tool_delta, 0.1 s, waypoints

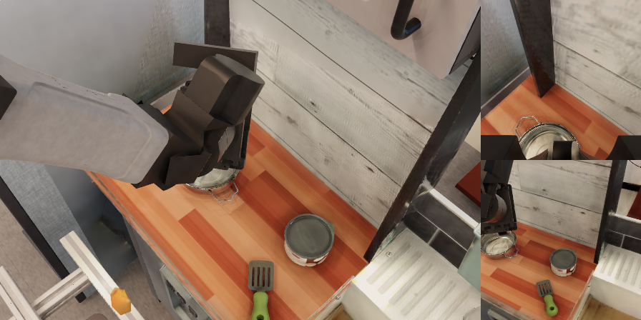R -26 609 426, 14 65 75, 98 0 -18, 29. Camera 676, 0 83 55, 100 0 0

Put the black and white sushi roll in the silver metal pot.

R497482493509499492488
